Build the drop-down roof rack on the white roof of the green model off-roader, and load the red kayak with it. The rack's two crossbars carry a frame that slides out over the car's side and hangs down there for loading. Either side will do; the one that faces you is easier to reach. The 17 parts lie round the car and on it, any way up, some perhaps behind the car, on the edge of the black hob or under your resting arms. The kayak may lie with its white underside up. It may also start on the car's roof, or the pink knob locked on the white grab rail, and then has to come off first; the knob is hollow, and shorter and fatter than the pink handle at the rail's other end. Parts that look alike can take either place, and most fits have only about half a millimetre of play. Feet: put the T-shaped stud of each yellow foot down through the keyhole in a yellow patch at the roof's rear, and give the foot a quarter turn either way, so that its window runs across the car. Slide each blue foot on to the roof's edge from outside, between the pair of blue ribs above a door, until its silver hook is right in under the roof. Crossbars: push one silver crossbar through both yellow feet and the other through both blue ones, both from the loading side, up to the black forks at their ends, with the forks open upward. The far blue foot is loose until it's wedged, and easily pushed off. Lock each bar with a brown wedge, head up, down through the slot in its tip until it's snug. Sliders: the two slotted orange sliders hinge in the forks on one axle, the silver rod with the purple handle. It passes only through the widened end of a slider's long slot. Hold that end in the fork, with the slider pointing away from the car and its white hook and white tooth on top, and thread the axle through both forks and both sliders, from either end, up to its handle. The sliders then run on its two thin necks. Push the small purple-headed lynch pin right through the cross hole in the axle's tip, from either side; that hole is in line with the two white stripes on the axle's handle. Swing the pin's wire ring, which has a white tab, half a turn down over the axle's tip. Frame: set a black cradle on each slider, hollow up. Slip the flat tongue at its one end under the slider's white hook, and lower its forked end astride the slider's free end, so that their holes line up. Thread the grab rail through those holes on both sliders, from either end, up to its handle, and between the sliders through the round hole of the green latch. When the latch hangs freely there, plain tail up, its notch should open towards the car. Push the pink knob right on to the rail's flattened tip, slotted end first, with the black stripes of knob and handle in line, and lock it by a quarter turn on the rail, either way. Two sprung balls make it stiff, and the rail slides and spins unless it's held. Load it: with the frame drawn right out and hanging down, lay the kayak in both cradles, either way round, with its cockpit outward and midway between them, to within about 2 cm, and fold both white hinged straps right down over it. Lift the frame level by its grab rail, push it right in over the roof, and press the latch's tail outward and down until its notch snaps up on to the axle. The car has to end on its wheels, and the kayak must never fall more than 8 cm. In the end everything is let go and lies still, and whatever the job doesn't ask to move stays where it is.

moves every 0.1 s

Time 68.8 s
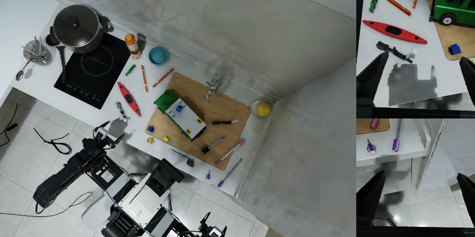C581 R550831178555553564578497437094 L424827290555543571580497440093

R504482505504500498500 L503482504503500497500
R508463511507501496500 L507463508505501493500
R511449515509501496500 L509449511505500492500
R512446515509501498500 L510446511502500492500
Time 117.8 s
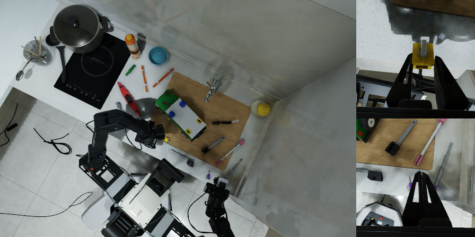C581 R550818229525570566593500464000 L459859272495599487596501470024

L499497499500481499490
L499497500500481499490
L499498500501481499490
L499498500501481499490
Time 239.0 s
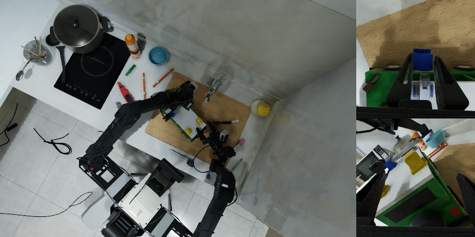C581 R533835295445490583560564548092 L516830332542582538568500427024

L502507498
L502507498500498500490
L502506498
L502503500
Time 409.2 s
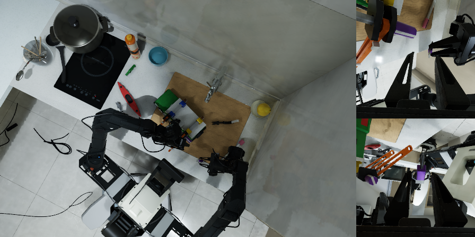C581 R529832248422561517488514402024 L512816269565574486569434469026

R500483504501510503490 L520505476497505492500
R500484503501508503490 L516504480498503494500
R499486502501506503490 L513503483498503495500
R499489502502504502490 L509503487498503496500
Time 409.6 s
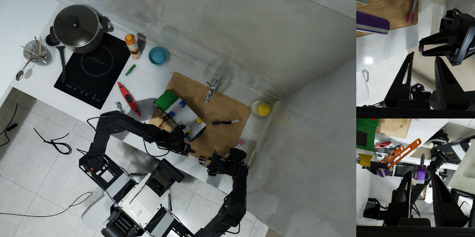C581 R529827250422557527475511404024 L520817260572566479559425470026

R499489502501505502490 L506503489499502497500
R499488502501506502490 L504502489499501498500
R499488501502505502490 L503502489499501498500
R498488501502504502490 L503502491499501498500
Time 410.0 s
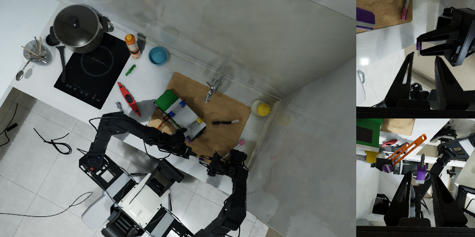C581 R529825251423555532467509406024 L522817257575562477556422470026

R498489501501504502490 L502502492
R498489502501504502490 L502501492498501499500
R498489501501503502490 L503500492
R498491500 L501501495
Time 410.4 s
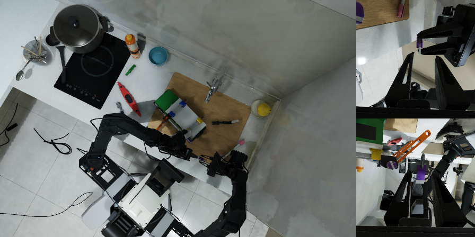C581 R529823251424554535462507408024 L522817255575561476554421471026

R498493500 L500501497
R498495500
R498495500
R499495500
R498495500
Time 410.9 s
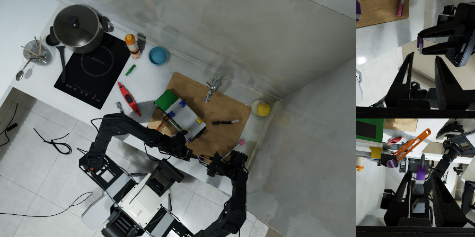C581 R529822251423553536462507408024 L523817254575561475554421471026

R499496500
R499497500
hold
hold
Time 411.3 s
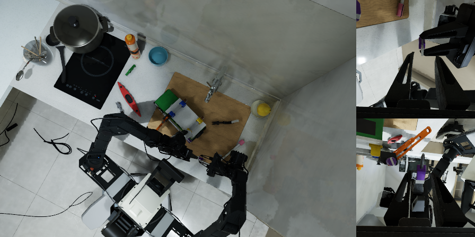C581 R529822251423553536462508408024 L523817254575561475554421471026

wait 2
L507505499
L512509498499499500500
L512510498499498501500
L510509498
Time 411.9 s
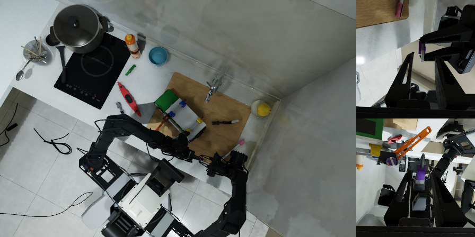C581 R529822251423553536462508408024 L525820253575561475555421472026

L509507499
L508506499
L508506500
L505504500
